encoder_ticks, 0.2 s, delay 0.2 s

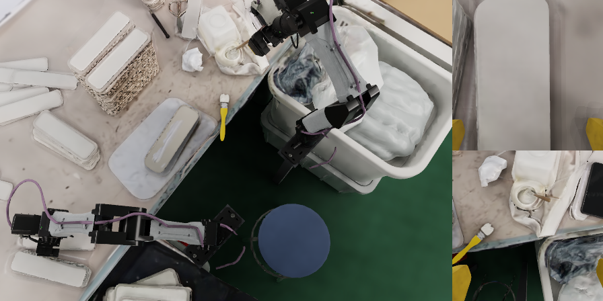R joints -13 76 97 -83 -5 -12, 273 -277 320, 48 -1 -88, 0 -100 2, 94. L joints 42 131 97 -33 -6 2, 379 591 28, 22 34 -91, 67 -74 -12, 92. Camera -66 243 1260, 19 -19 -96, -72 -70 0
1902,2917,3154,1105,1987,1912,94,2520,3536,3153,1669,1974,2073,92

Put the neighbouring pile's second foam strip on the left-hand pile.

1902,2917,3154,1105,1987,1912,94,2522,3547,3114,1712,1975,2074,93
